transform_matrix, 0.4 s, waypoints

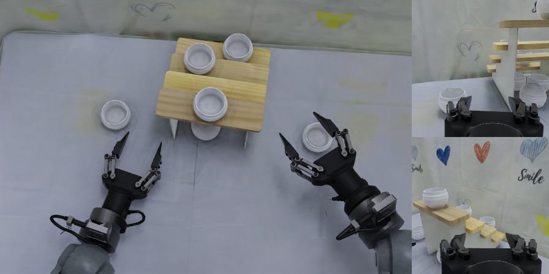R 465 -229 172, 78 56 -27, 58 -81 -1, 76. L 454 67 53, 94 -27 -22, -28 -96 0, 70. Camera 118 -74 1355, 26 1 -97, 5 -100 0
right matrix: 0.221 0.580 0.784 0.465 0.151 -0.815 0.560 -0.229 0.964 -0.005 -0.267 0.172; gripper: 0.076
left matrix: 0.213 -0.277 0.937 0.454 -0.066 -0.961 -0.269 0.067 0.975 -0.004 -0.223 0.053; gripper: 0.070

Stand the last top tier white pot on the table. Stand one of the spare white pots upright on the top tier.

right matrix: 0.207 0.575 0.792 0.457 0.144 -0.818 0.557 -0.161 0.968 -0.002 -0.252 0.228
left matrix: 0.203 -0.288 0.936 0.440 -0.059 -0.958 -0.282 0.003 0.977 0.002 -0.212 0.043
